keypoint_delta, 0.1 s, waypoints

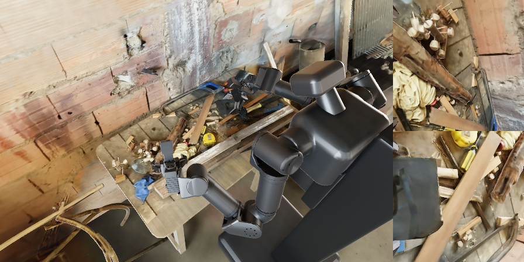R 166 1112 997, -63 76 -16, -28 -2 96, 99. L -120 1020 619, -17 60 78, 98 0 21, 107. Camera 1175, 0 80 60, 100 0 0

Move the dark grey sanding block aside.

R590507611502501508503503486
